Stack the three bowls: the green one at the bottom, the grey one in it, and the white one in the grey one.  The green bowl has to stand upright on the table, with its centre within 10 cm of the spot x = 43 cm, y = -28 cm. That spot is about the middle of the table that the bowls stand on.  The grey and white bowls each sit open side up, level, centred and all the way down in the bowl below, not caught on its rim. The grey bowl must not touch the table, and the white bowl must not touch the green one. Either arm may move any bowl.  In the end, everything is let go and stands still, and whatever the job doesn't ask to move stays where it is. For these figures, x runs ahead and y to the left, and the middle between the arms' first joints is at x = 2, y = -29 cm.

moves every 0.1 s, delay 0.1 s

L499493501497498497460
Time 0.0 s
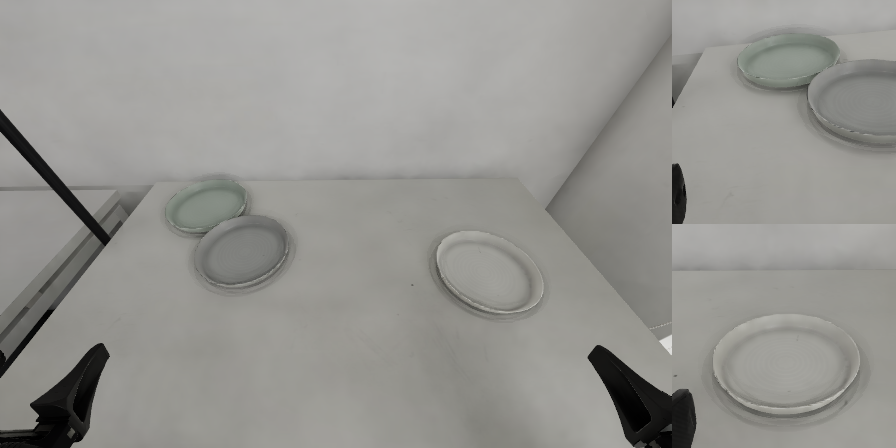C545 R576570273494523597600502506088 L427572274494526596600507504089

L498487503494497494460
L496470513487493486460
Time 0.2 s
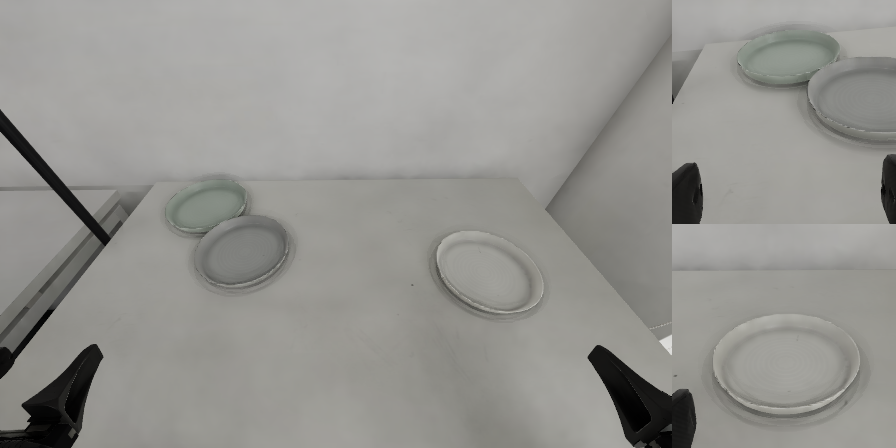C545 R576570273494523597600502506088 L427573274494529596600506505065

L495449523483489480471
L494443541480485474484
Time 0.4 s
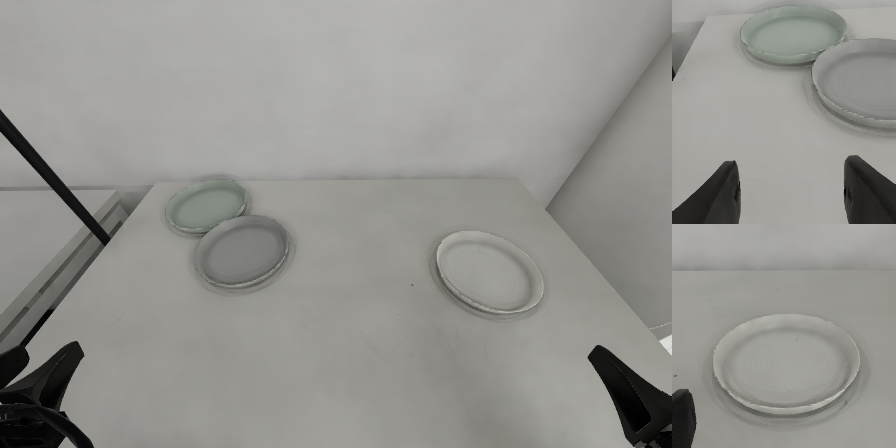C545 R576570273494523597600502506088 L426570275492539592600501509037

L493447554478484471495
L491463568477483470500
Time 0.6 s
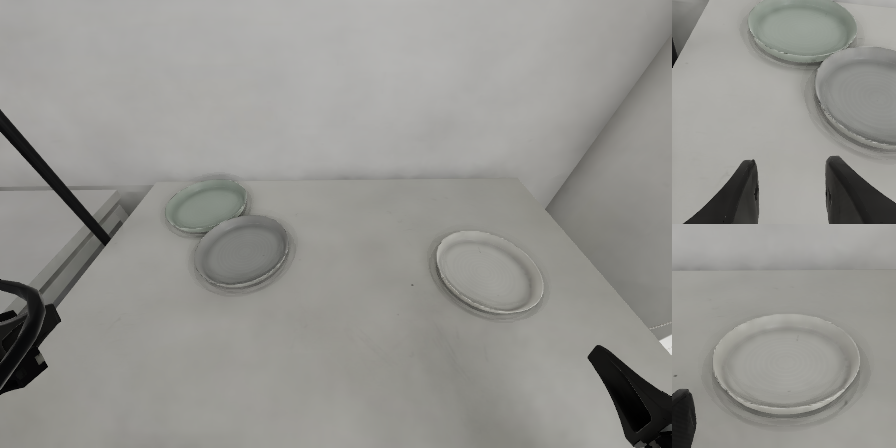C545 R576570273494523597600502506088 L425562281490552585598489518027

L490474576477483470500
L487490580479483471500
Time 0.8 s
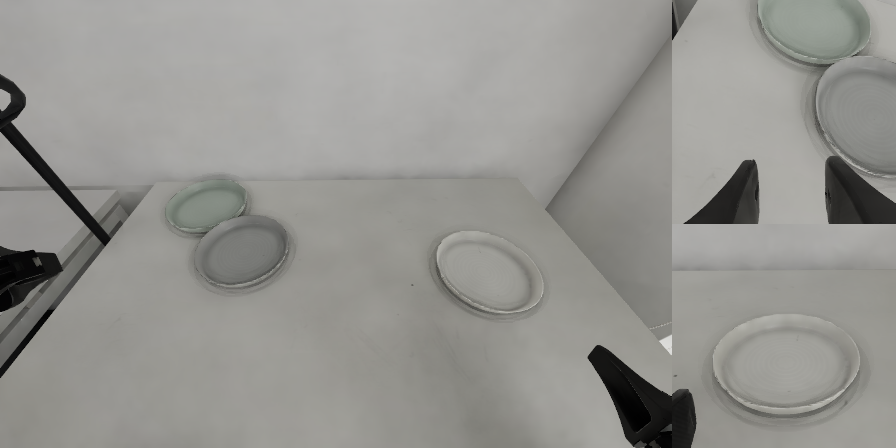C545 R576570273494523597600502506088 L423557292491565575593478531027

L485501580480483472500
L483515576481483473500
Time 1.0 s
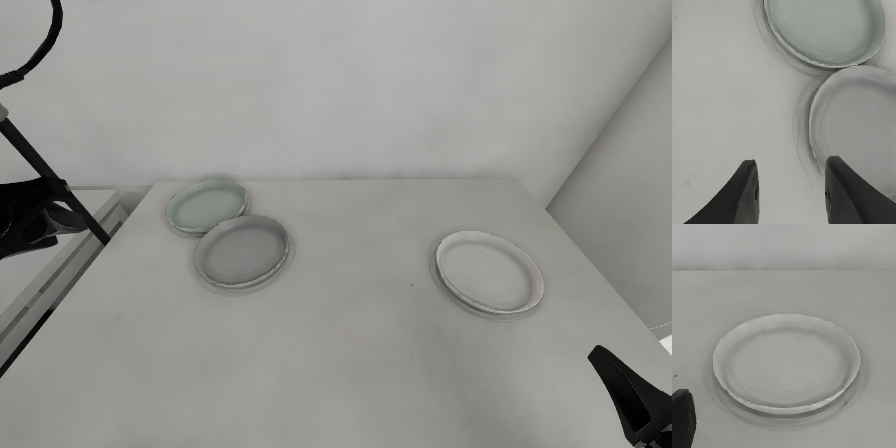C545 R576570273494523597600502506088 L420559306495577564585470543027

L483521572483484474500
L484530564484485474500
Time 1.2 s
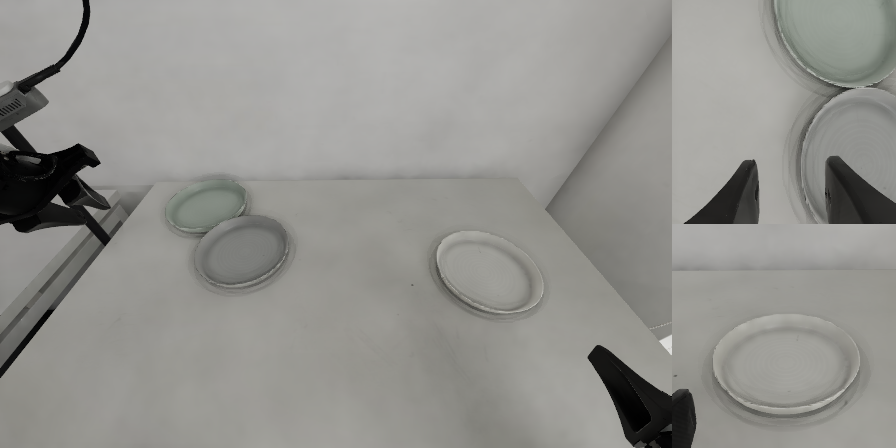C545 R576570273494523597600502506088 L416565320500585553576465556027

L485533558485486475500
L488530545488488478500
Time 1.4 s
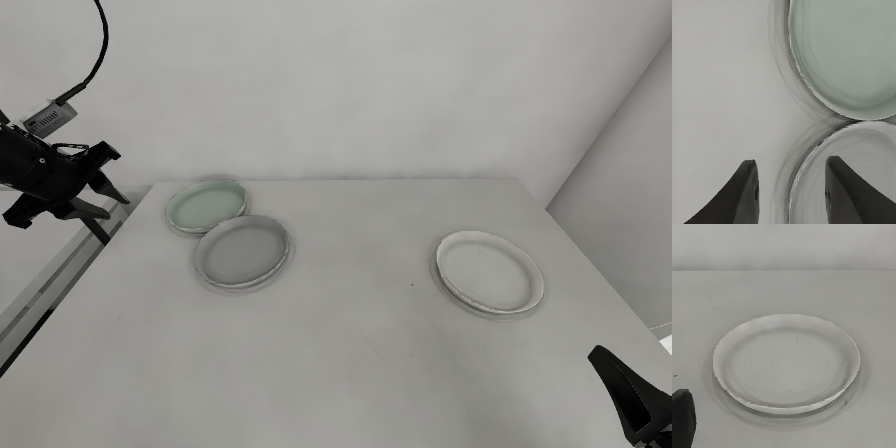C545 R576570273494523597600502506088 L411574331506590543565463566027

L492523535491490480500
L499506522495493485500
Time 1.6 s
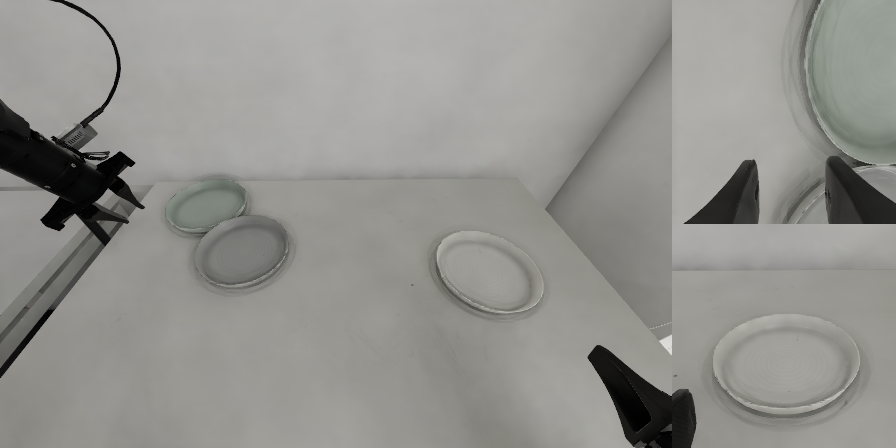C545 R576570273494523597600502506088 L408585339513593536556464574027

L504492514498496489500
L508477506501498492500
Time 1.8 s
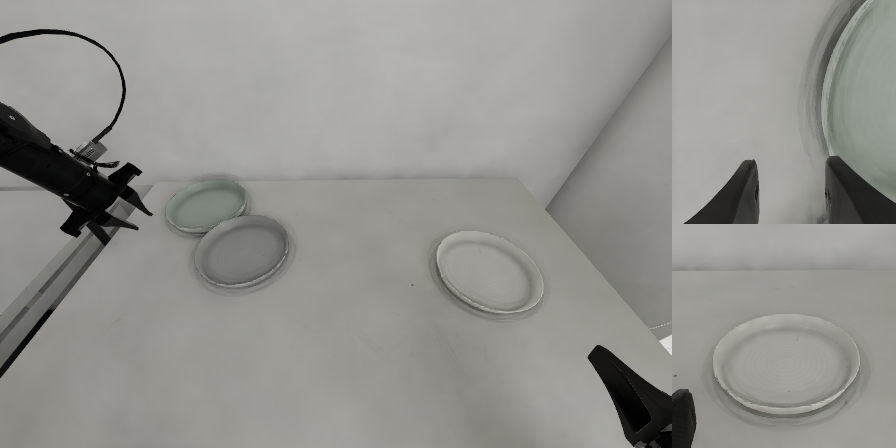C545 R576570273494523597600502506088 L405593342517593532550464579027

L510468502503500494500
L512463499504501495500
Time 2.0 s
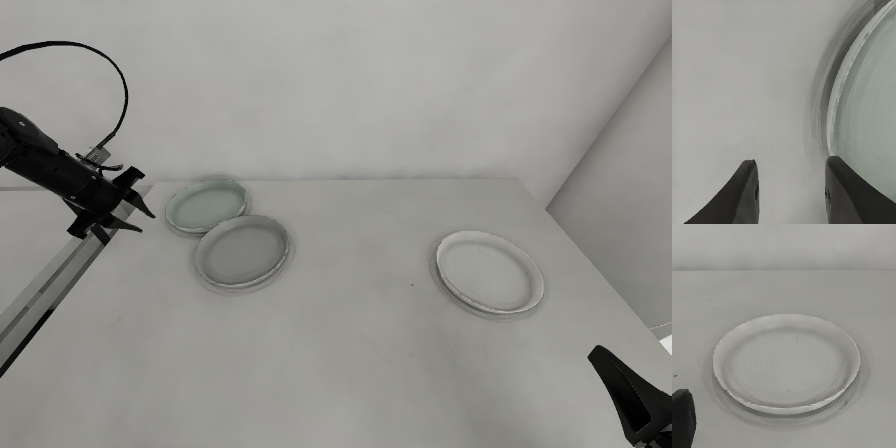C545 R576570273494523597600502506088 L405595344518593530548465580027

L512462499504501496500
L512463499504501496500
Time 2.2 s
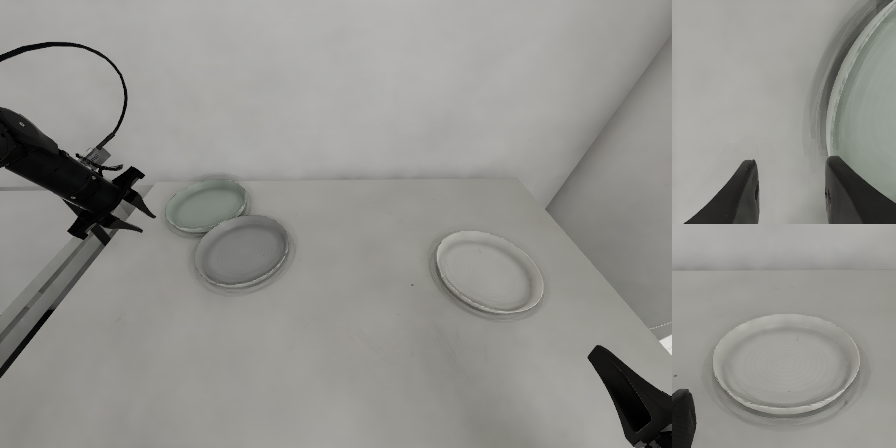C545 R576570273494523597600502506088 L405595344519593531548464580027

L512463499504501496500
L511466498503501497500
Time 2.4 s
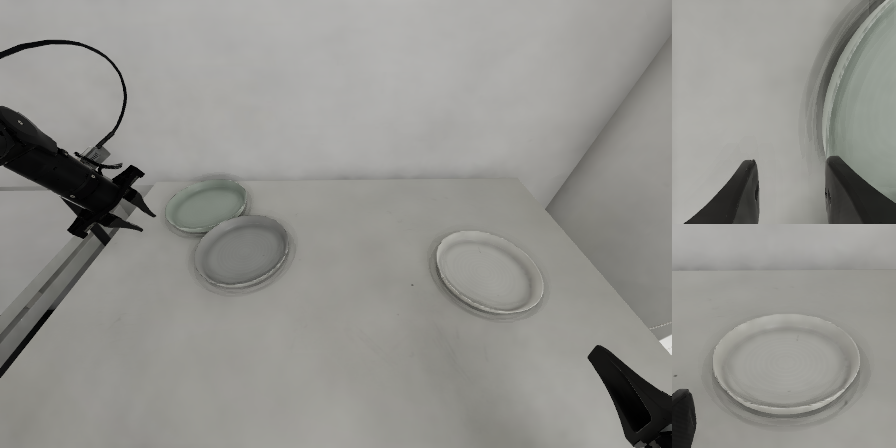C545 R576570273494523597600502506088 L406594344520593531547463580027

L507473498503501498500
L504485498
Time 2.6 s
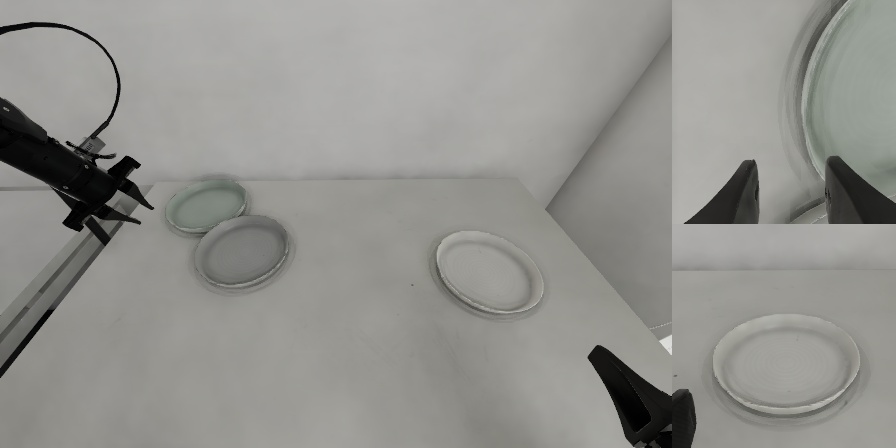C545 R576570273494523597600502506088 L407588344521592533547461579027

L503495499
hold
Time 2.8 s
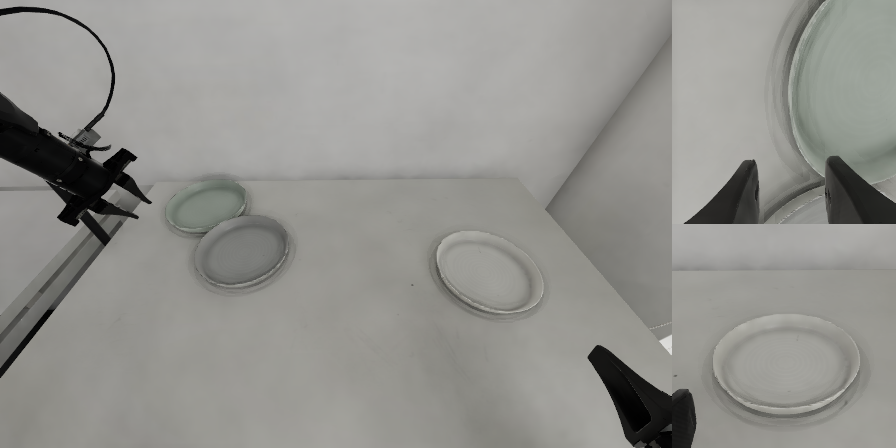C545 R576570273494523597600502506088 L408586344522592534547460579027

hold
hold
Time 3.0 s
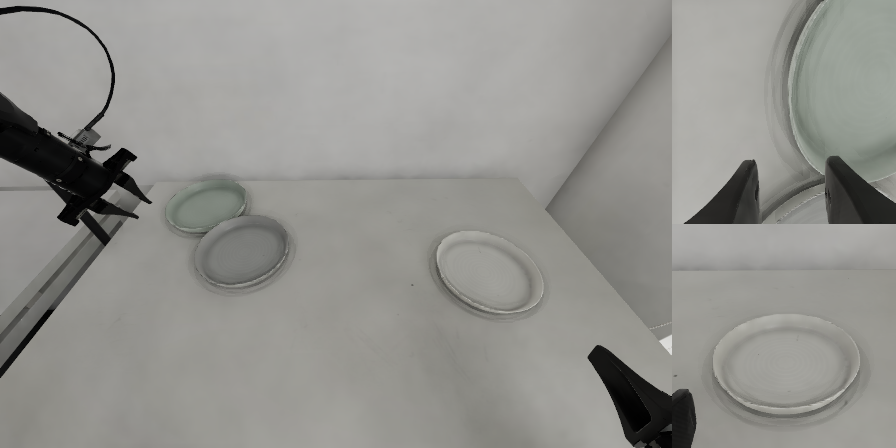C545 R576570273494523597600502506088 L408586344522592533547460579027

L500506502
L501510505
L503524511
L504538517
L506544520
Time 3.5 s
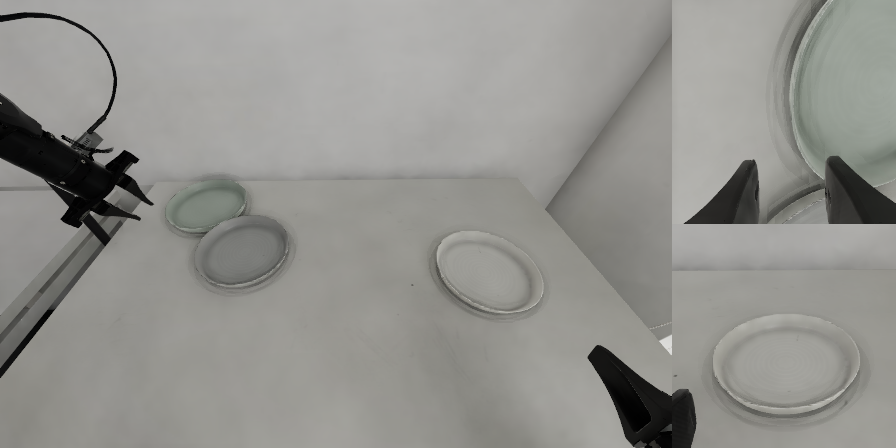C545 R576570273494523597600502506088 L408589345522592533546460579027

L509543520
L508535517
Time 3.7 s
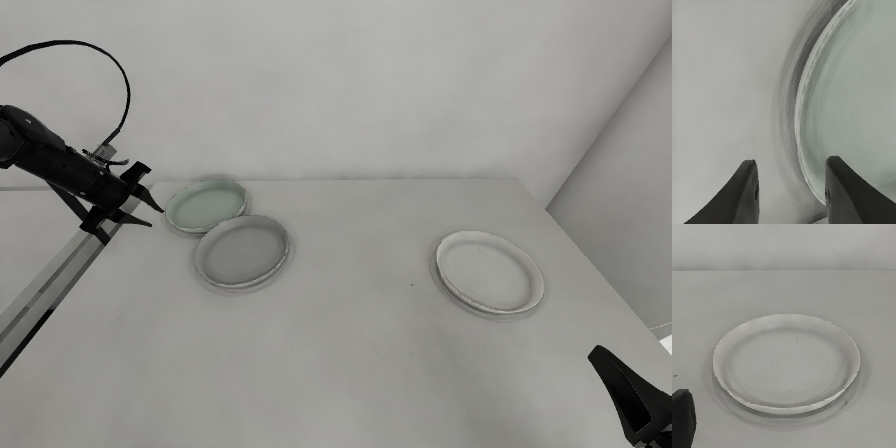C545 R576570273494523597600502506088 L409596347523592533545460580027

L506528514
L504520511
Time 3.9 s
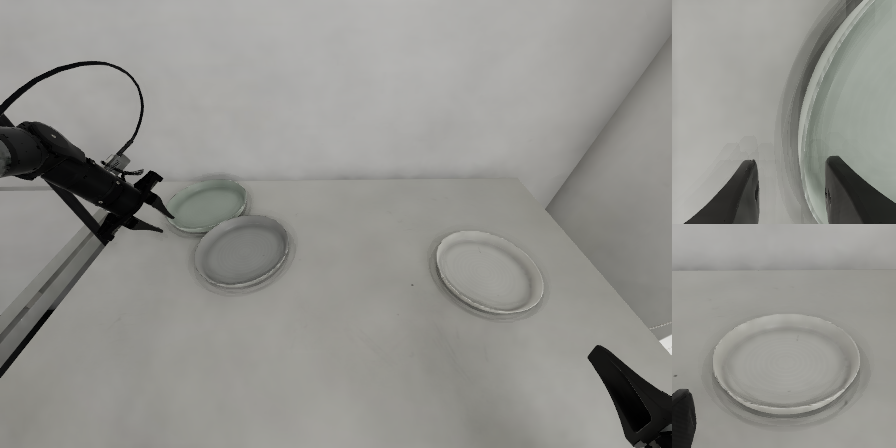C545 R576570273494523597600502506088 L410602349523592532545461580027

L503514509
L502508507
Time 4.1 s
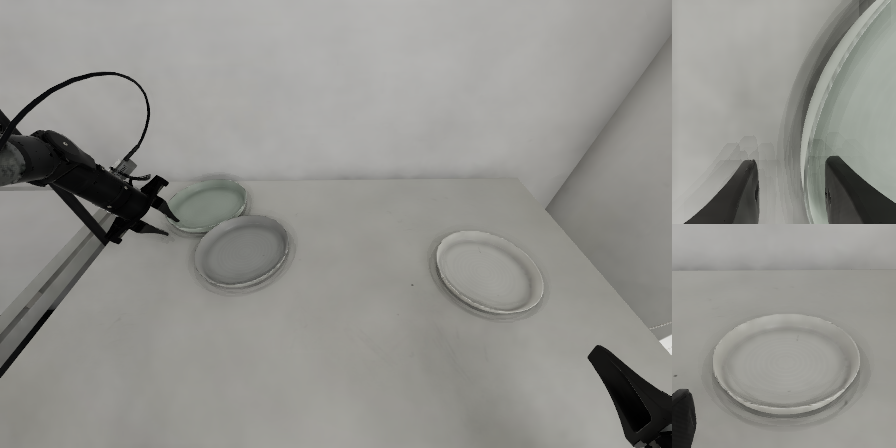C545 R576570273494523597600502506088 L411605350523592532545461580027

L502504505
L501503504
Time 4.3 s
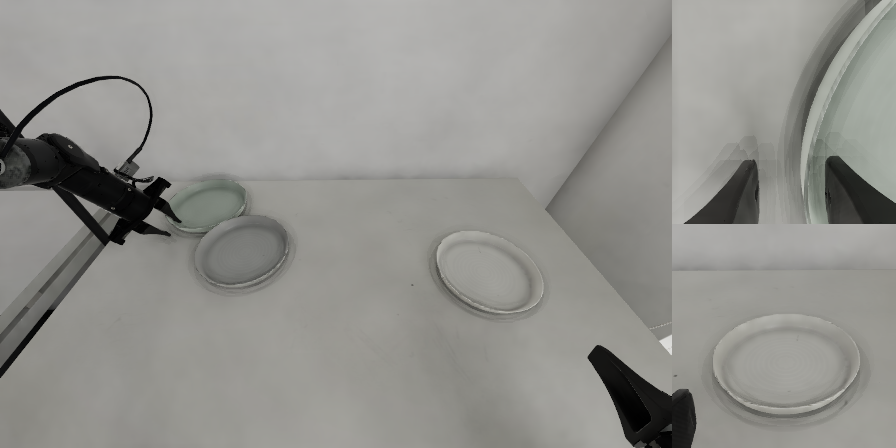C545 R576570273494523597600502506088 L411606351523592533545460580027

L501502503
L501502503
L501502503
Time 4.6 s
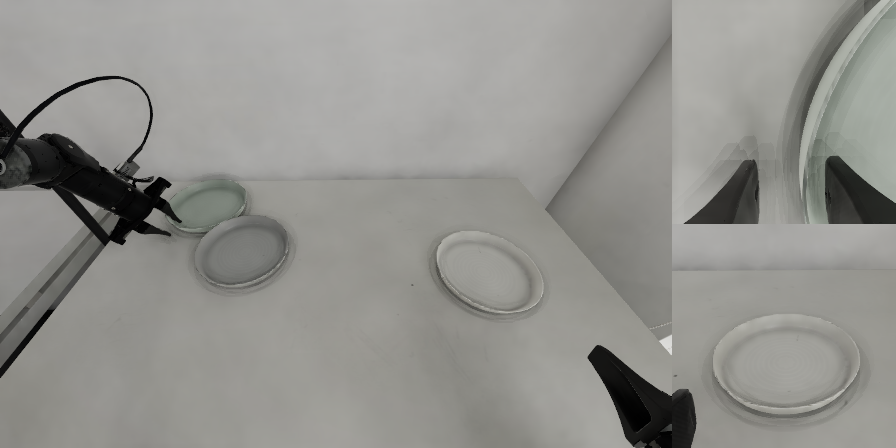C545 R576570273494523597600502506088 L411606351523592533545460580027

L501502503
L500502502
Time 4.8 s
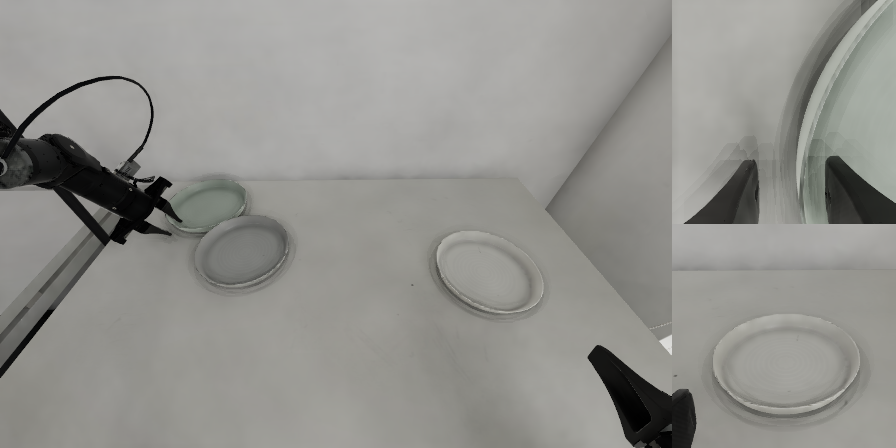C545 R576570273494523597600502506088 L411606351522592533546460579027

hold
hold
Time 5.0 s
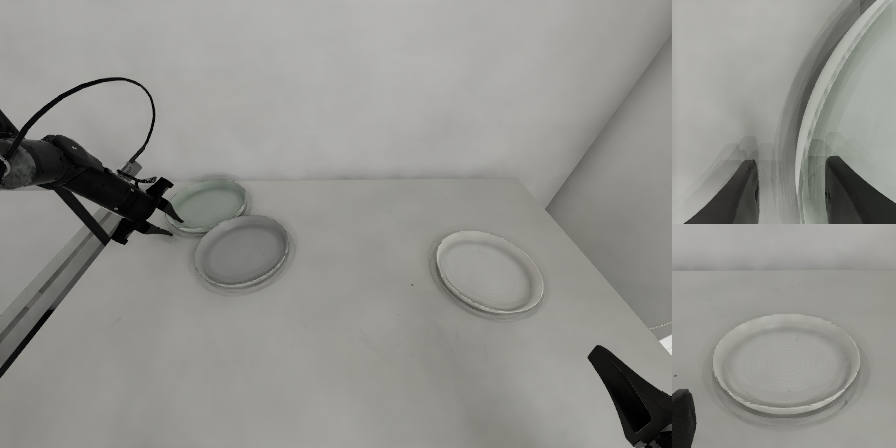C545 R576570273494523597600502506088 L411607352522592533546460579027

hold
hold
L500500500500500500474
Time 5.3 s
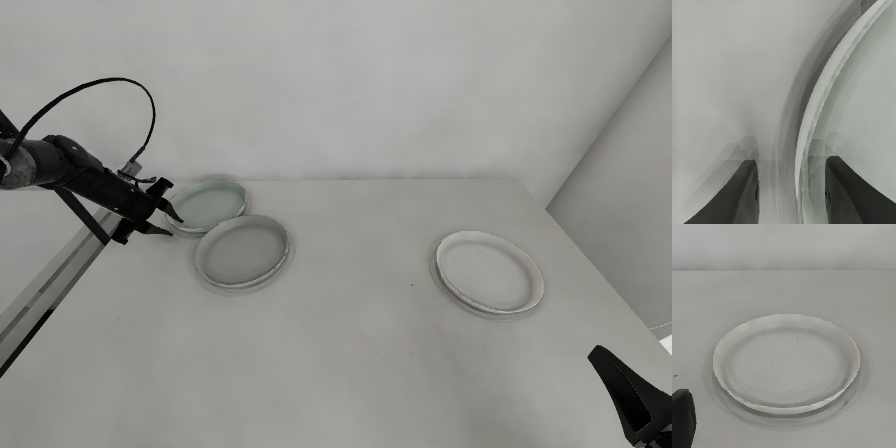C545 R576570273494523597600502506088 L411606352522592533546460579027

L500500500500500500474
L500500500500500500488
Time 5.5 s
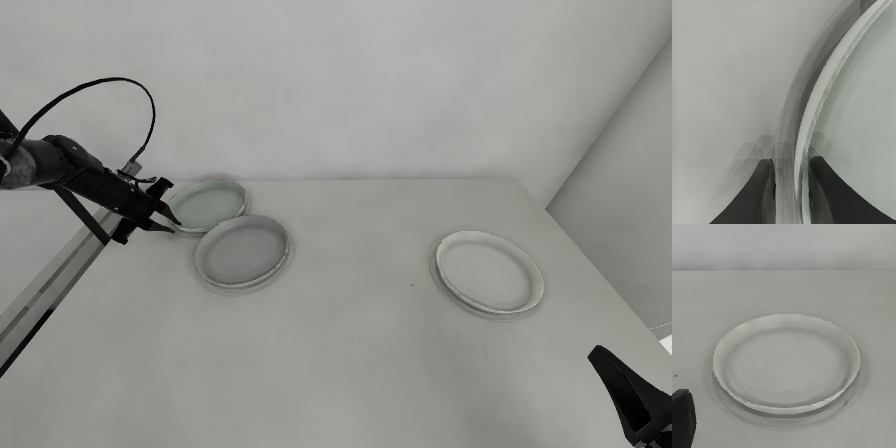C545 R576570273494523597600502506088 L411606352522592534547460579008

hold
hold
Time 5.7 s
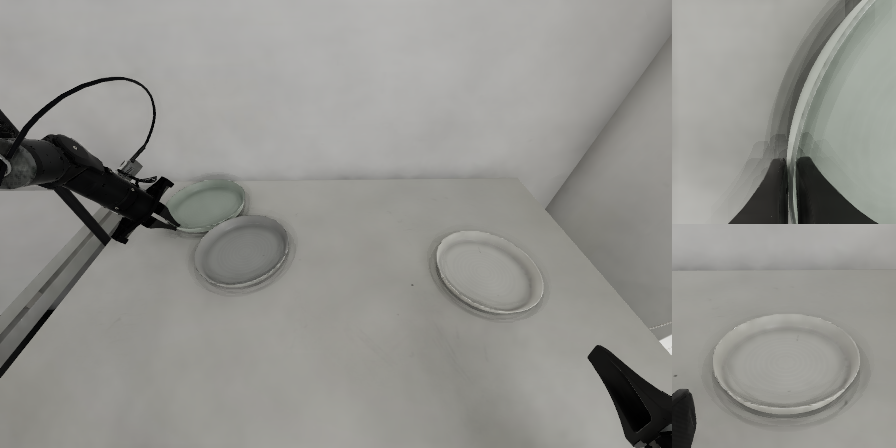C545 R576570273494523597600502506088 L411606352522591534547460579003

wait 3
L500496499
L500493499
L501478498500501500499
L502463498500503500499
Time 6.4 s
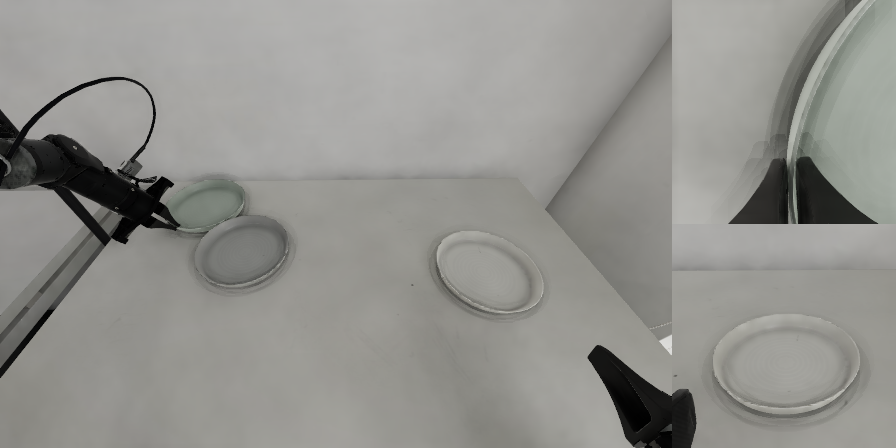C545 R576570273494523597600502506088 L411606352522592533547460579003

L524456490500508500499
L545453484502512500499
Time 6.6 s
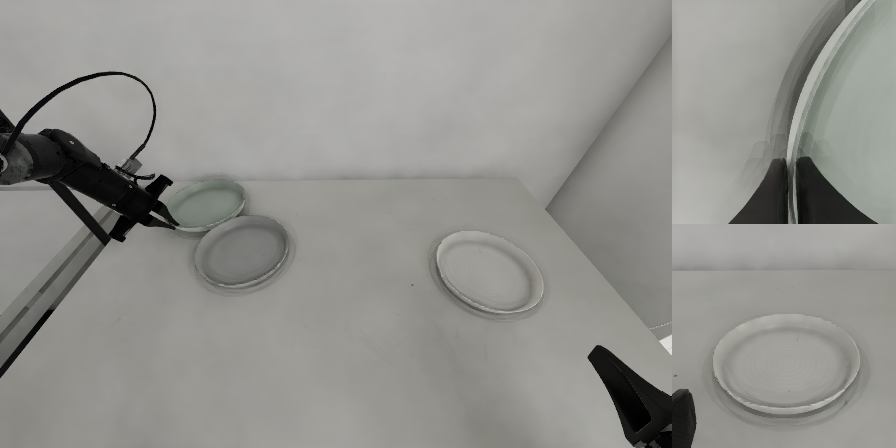C545 R576570273494523597600502506088 L412603351524592531548461579003

L566463477503518500499
L578476471502522500499
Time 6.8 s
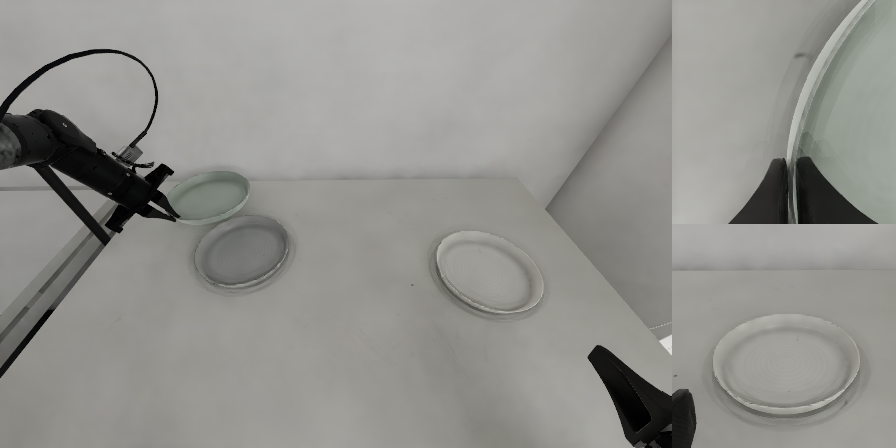C545 R576570273494523597600502506088 L419596349525592531553460575003

L581487468501525500499
L581491469501525499499
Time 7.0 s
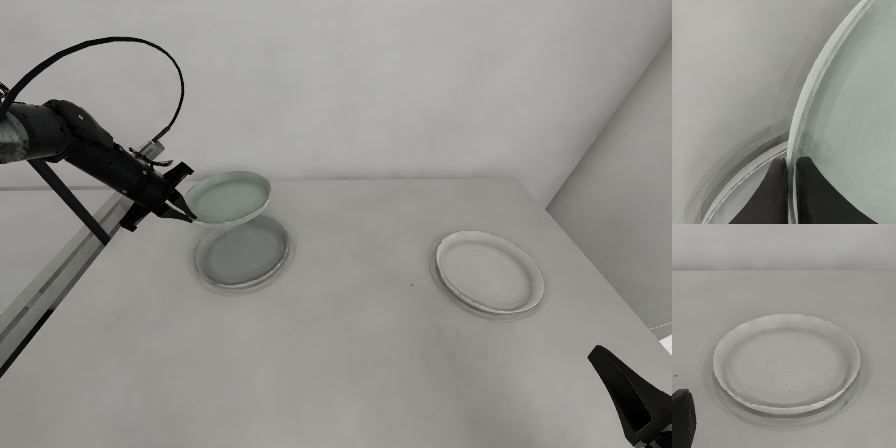C545 R576570273494523597600502506088 L431593344528592527562461568003

L579494471502525499499
L579496471502525498499
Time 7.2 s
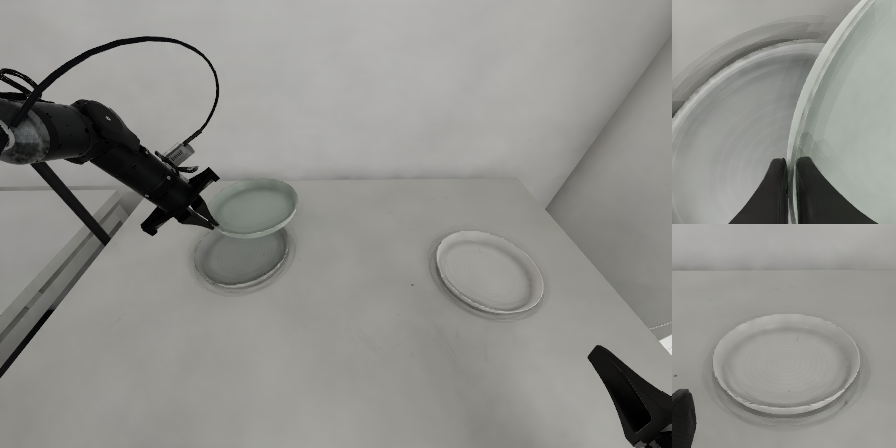C545 R576570273494523597600502506088 L444592338532592522572461558003

L577501472502523498499
L576504471502522498499
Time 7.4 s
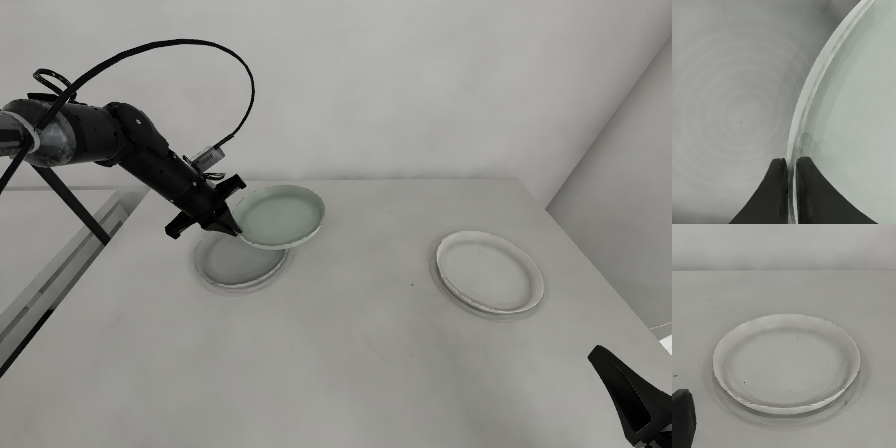C545 R576570273494523597600502506088 L457593334535592517579461547003

L568510474502518498499
L560513477501515498499
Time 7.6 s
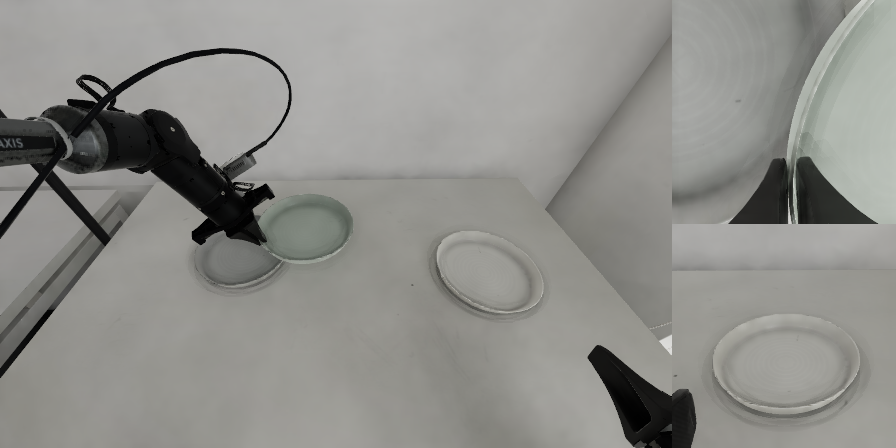C545 R576570273494523597600502506088 L469594329537592513584461537003

L546519483501510498499
L534524488501507499499
